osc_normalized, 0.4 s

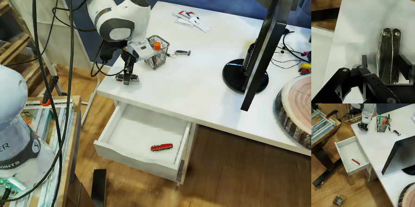R 265 405 21, -19 0 -98, 12 99 -2, 52. Camera 336 -319 749, 4 62 -78, 100 -6 0

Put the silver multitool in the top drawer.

[-0.003, -0.005, 0.012, -0.002, 0.004, -0.001, 1.00]
